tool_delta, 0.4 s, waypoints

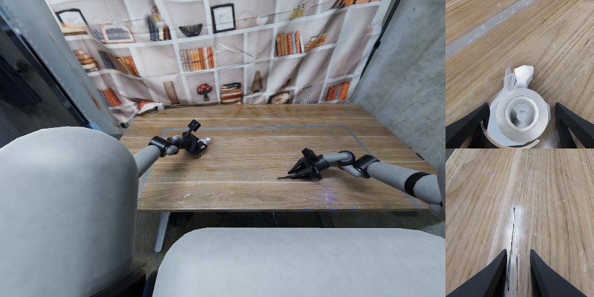R 288 548 381, -82 56 -10, -13 -1 99, 22. L -110 543 568, 59 58 57, 69 0 -72, 65. Base. Camera 560, 0 71 70, 100 0 0

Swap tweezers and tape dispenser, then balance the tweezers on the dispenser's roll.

R500500500500500500478 L500500500500500500437 B500500500
